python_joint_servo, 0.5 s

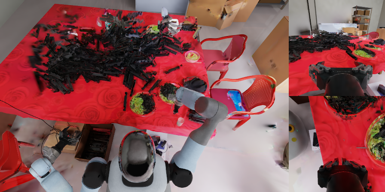R joints -102 -67 37 93 81 -19 -41, 484 -295 99, 0 0 -100, 95 -31 0, 12. L joints 91 -71 -102 -117 -27 30 76, 298 447 213, 89 -37 -27, -38 -92 0, 104. Camera -90 -8 1246, 55 -2 -84, 0 -100 3
right.servo_j([-1.782, -1.176, 0.649, 1.618, 1.410, -0.336, -0.713])
right.gripper.move(0.012)
left.servo_j([1.595, -1.236, -1.777, -2.050, -0.467, 0.529, 1.320])
left.gripper.move(0.104)

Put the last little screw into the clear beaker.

right.servo_j([-2.021, -1.279, 0.732, 1.438, 1.316, -0.207, -0.704])
right.gripper.move(0.013)
